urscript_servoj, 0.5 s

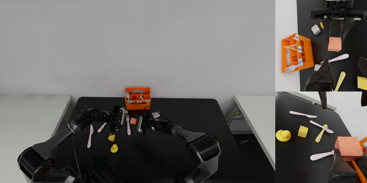R joints 27 94 -43 -68 -38 16, 309 -10 154, 38 81 -44, 89 -20 41, 31. L joints -29 78 -62 -32 43 93, 285 56 215, 31 -56 -77, -87 16 -47, 61. Camera -129 -57 919, 67 4 -74, 3 -100 -2
servoj([0.4674, 1.6375, -0.7478, -1.1864, -0.6545, 0.2850]) # right
rq_move(176) # right
servoj([-0.4984, 1.3682, -1.0739, -0.5517, 0.7503, 1.6262]) # left
rq_move(98) # left

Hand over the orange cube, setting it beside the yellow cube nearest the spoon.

servoj([0.4672, 1.6338, -0.7491, -1.1853, -0.6571, 0.2891]) # right
rq_move(199) # right
servoj([-0.4111, 1.1949, -0.9286, -0.5497, 0.6948, 1.6339]) # left
